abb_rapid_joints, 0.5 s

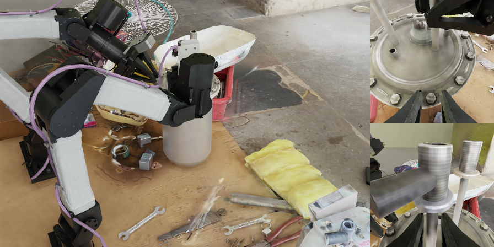R joints 11 88 53 28 -65 -8, 357 31 299, 25 97 -5, 97 -25 4, 17. L joints -4 59 52 -33 28 23, 298 85 258, 64 -53 -56, -65 -76 -2, 19. Camera -86 -905 859, 35 74 -58, 90 -44 0
T_ROB_R: MoveAbsJ [10.6,87.8,53.4,28.1,-64.8,-8.3], vmax, fine, tool0;
T_ROB_R: g_MoveTo 17.1;
T_ROB_L: MoveAbsJ [-4.4,58.8,52.3,-32.6,28.4,22.6], vmax, fine, tool0;
T_ROB_L: g_MoveTo 19.3;

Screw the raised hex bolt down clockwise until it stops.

T_ROB_R: MoveAbsJ [11.1,87.8,53.5,28.0,-64.8,-8.8], vmax, fine, tool0;
T_ROB_R: g_MoveTo 0.0;
T_ROB_L: MoveAbsJ [-20.4,53.4,49.4,-27.7,-5.2,-3.1], vmax, fine, tool0;
T_ROB_L: g_MoveTo 20.1;
